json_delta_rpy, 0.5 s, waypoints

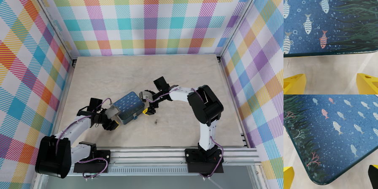R 297 17 59, -7 77 -64, 100 10 1, 92. L 203 196 50, 26 -47 -84, -82 -57 7, 62. Camera -165 9 966, 51 2 -86, -1 -100 -3

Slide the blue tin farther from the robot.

{"right": {"position": {"x": -9.7, "y": 8.2, "z": -17.7}, "rotation": {"roll": -1.2, "pitch": 0.6, "yaw": -4.3}}, "left": {"position": {"x": 39.1, "y": -16.9, "z": -6.5}, "rotation": {"roll": 0.4, "pitch": -3.5, "yaw": 0.3}}}
